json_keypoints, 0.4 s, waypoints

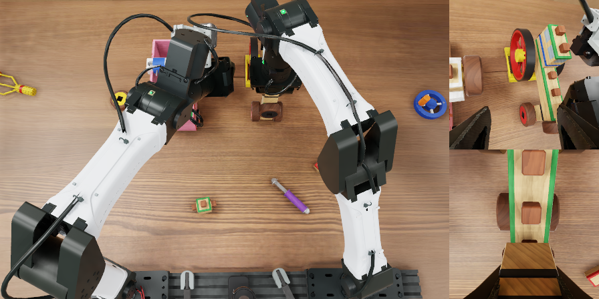R 411 -82 142, -1 0 -100, -3 -100 0, 31. L 419 31 230, 65 -39 -65, -17 -91 37, 50. Camera 20 23 905, 32 0 -95, -2 -100 -1
{"right": {"points": [412.0, -81.7, 261.5, 411.8, -56.2, 141.6, 410.5, -107.1, 141.5]}, "left": {"points": [341.2, 77.5, 308.9, 413.1, -1.0, 243.4, 425.1, 62.8, 217.5]}}

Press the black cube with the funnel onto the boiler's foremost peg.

{"right": {"points": [412.5, -83.8, 264.3, 414.0, -73.4, 144.4, 413.1, -93.4, 144.3]}, "left": {"points": [341.0, 77.3, 308.9, 413.1, -1.1, 243.5, 425.2, 62.8, 217.5]}}
